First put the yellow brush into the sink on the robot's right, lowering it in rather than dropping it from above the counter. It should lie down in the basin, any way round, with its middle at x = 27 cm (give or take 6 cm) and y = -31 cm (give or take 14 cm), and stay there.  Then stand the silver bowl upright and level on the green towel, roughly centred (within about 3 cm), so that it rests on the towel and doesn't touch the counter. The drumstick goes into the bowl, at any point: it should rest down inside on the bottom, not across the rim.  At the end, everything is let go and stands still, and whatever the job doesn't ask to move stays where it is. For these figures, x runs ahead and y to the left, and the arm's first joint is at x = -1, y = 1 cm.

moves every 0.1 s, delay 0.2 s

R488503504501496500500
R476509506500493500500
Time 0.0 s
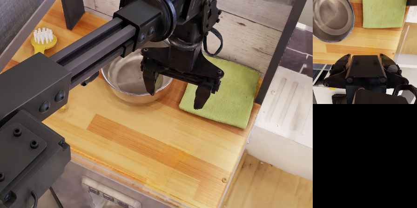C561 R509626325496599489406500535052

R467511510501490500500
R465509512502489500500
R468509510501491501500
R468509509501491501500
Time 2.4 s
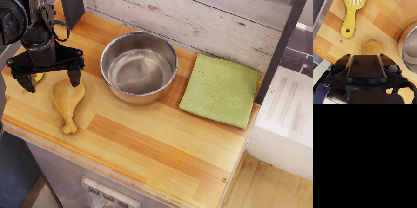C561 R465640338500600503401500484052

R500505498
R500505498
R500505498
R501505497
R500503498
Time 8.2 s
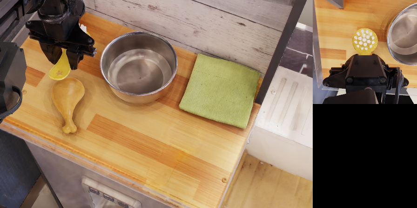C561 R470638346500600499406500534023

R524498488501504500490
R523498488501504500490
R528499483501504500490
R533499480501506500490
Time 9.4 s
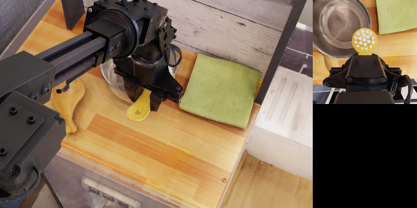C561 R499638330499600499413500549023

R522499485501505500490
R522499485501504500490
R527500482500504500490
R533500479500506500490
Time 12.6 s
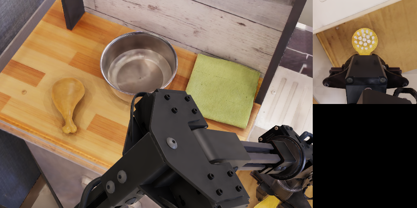C561 R546671303500600500429500571023

R502508498
R501507498
R502504498
R503501498
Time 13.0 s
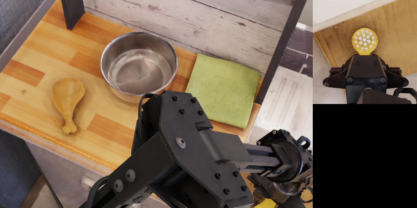C561 R546674303499600499429500571023

R503500499
R502501499
R502500499
R502500499
hold
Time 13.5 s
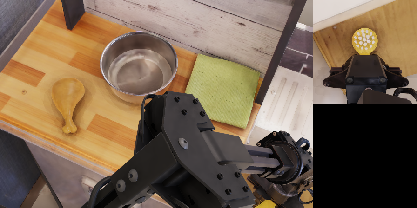C561 R546675303499600499429500571023

hold
hold
hold
R500500500500500500529
R500500500500500500529
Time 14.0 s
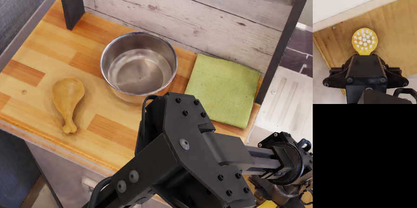C561 R546675303499600500429500570023

R500500499500500500523
R500500500500500500505
hold
hold
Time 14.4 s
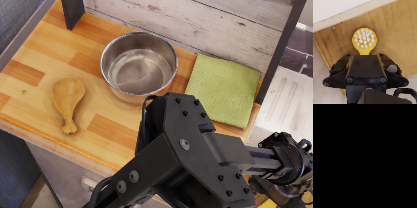C561 R546675303500600500429500570051

hold
R500487500
R500474500
R500459500
R500447500
R499442500
R497443500
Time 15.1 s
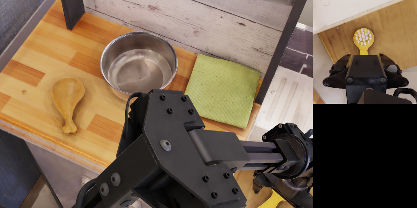C561 R547665303500600500429500571051

R486448505500497500500
R474453510500494499500
R467469513500490499500
R462487515500487500500
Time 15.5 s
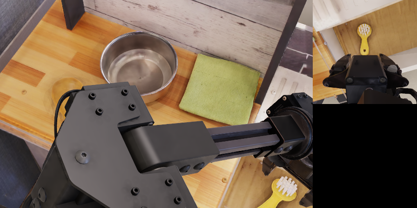C561 R545644303501600501428500570051

R461495515499486501500
R462496514499486501500
R463496515500486499500
R464498515500486499500
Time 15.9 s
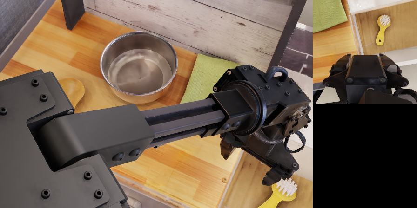C561 R530639307498600500419499558051

R463499515500485500500
R463499515500485500500
R463498514499485499500
R462498515500485499500
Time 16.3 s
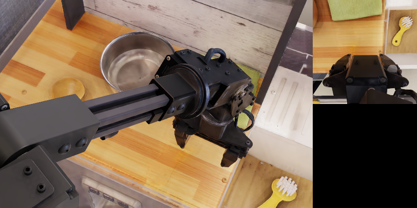C561 R517639312498600500410499543051

R461499514500486500500
R466500512500487500500
R466500513500487500500
R464500513499487499500
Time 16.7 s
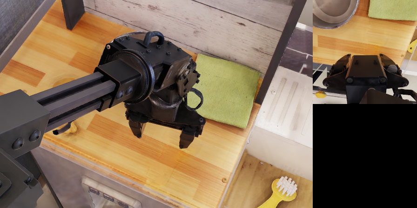C561 R503638317498600500403499524051

R470499510500489499500
R469499510500489500500
R466499511500488500500
R475500507500491500500
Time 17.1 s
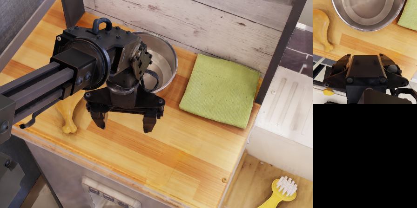C561 R491638321499600500400499508051

R476501506499492500500
R474501507500491499500
R479501506500492499500
R482503504499494500500
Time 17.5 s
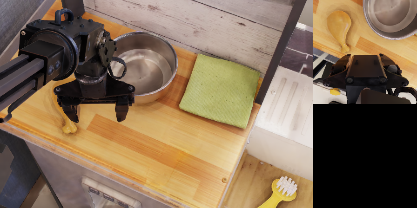C561 R481638325499600500400499496051

R484504504499495500500
R485503504500495499500
R487503503500496499500
R491505501499496500500
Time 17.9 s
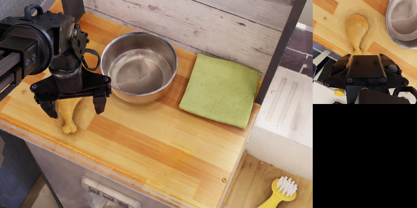C561 R474638327499600501401499487051

R493506501499497500500
R494507501500497500500
R494507500500497500500
R494507500499497499500
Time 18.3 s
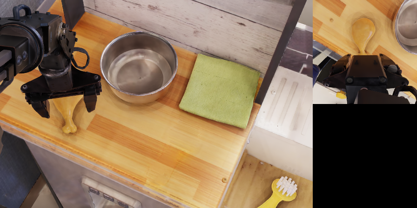C561 R471639328499600501401499483051

R495506499498497499500
R496503498
R498501498
hold
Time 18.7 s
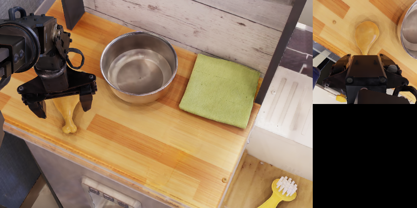C561 R470641328499600501402499481051

R499501498
hold
R499509499
R500515499
R500516498
R500510497
R500508498
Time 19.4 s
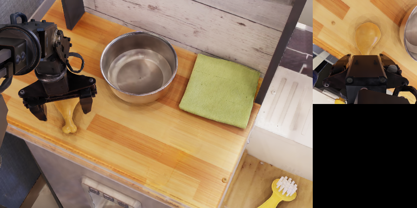C561 R469644329499600502402499480051

R500509499
R500510498
R501509497
R501508498
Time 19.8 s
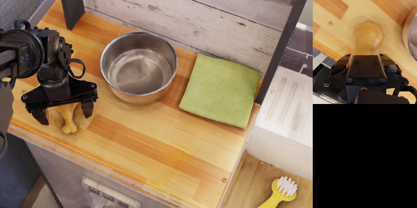C561 R469648329499600502402499480051

R500509498
R501507497
R501504498
R501502499
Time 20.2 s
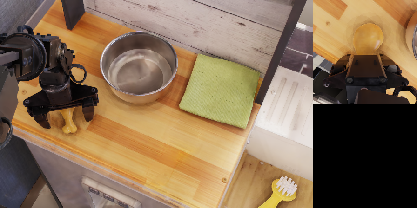C561 R469651329499600502402499480051

R501501498
R501501498
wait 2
R500500499500500500460
R500500500500500500460
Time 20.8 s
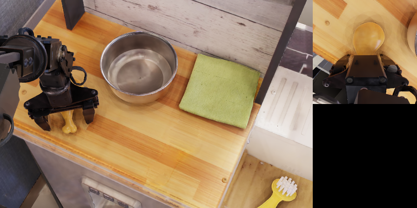C561 R469651328499600501402500480051

R500500500500500500464
R500500500500500500479
R500500500500500500480
R500500500500500500480
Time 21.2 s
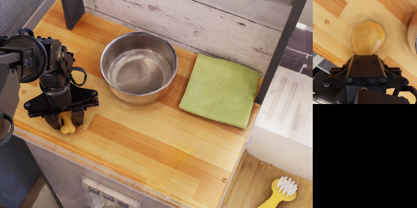C561 R469651328499600501402499480021

R500500500500500500481
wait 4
R500488501
R500477501
R505466505501501500490
R510459509
R520466514502501500490
R528476515
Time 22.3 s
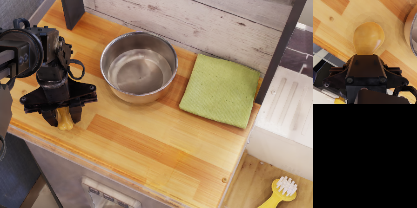C561 R470644328499600498402499480020

R521487509
R522494509500503500490
R527496512
R531498513
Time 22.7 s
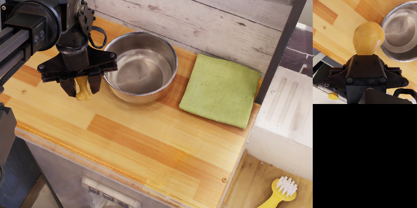C561 R477635334499600502402500481020

R527500509
R518500505
R515500505
R513500505
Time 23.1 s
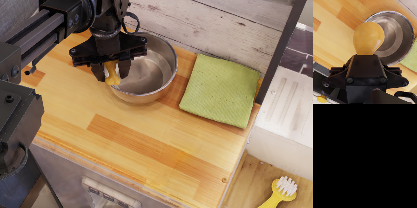C561 R487635339500600503402500482020

R512501505
R510500504
R508501502
R507502502
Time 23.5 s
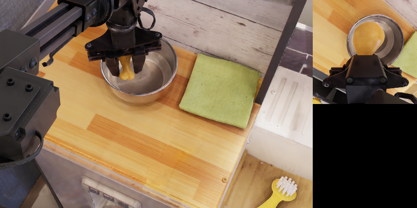C561 R492635342500600503402501482020

R507503501499501501490
R507503502
R506503502
R504501502
